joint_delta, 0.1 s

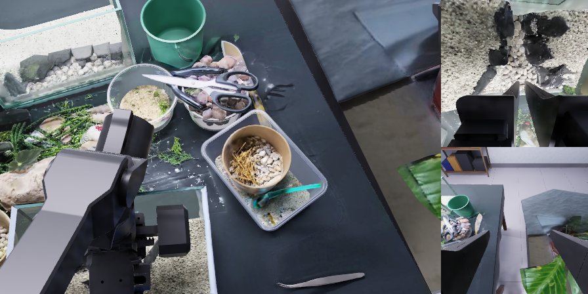R joints 1 70 73 -43 1 1, 355 -307 280, 77 0 -64, -1 -100 0, 86. L joints -29 106 73 -59 -7 165, 293 172 47, 4 13 -99, 24 96 13, 6. Camera 90 96 718, 40 -15 -91, -35 -94 0

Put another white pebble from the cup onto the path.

L500504494510500500497
